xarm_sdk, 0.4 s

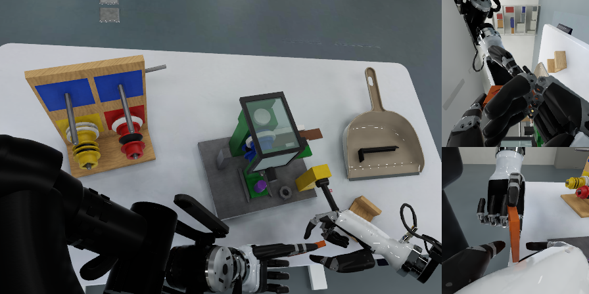R 203 -89 162, -11 93 -35, 99 12 -1, 29, tips -33 99 196, -38 152 215, -44 110 161, -64 116 153, -85 122 146. L 198 -67 170, 32 -95 0, 1 0 -100, 78, tips 38 88 191, 40 194 202, 46 120 151, 68 124 144, 89 128 137. Camera 146 195 762, 39 -19 -90, -7 -98 18
right.set_servo_cartesian([203.4, -89.1, 161.7, -178.2, -69.4, 95.0])
right.set_gripper_position(256)
right.move_thumb(-33.4, 98.9, 196.1)
right.move_index(-37.7, 152.3, 215.2)
right.move_middle(-43.6, 110.2, 160.7)
right.move_ring(-64.3, 115.7, 152.8)
right.move_little(-85.1, 121.5, 145.8)
left.set_servo_cartesian([197.9, -67.4, 170.2, -89.8, 0.4, -161.1])
left.set_gripper_position(699)
left.move_thumb(38.2, 87.9, 191.0)
left.move_index(39.7, 193.7, 201.9)
left.move_middle(46.2, 119.6, 151.4)
left.move_ring(67.6, 124.2, 144.1)
left.move_little(88.6, 127.9, 136.8)

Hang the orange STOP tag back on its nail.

right.set_servo_cartesian([204.6, -102.0, 166.5, -178.4, -69.3, 95.3])
right.set_gripper_position(301)
right.move_thumb(-33.3, 99.3, 195.9)
right.move_index(-37.8, 151.7, 215.1)
left.set_servo_cartesian([197.9, -67.5, 170.2, -89.9, 0.5, -161.1])
left.set_gripper_position(578)
left.move_thumb(38.1, 87.0, 190.8)
left.move_index(39.6, 194.4, 201.6)
left.move_little(88.5, 127.8, 136.7)
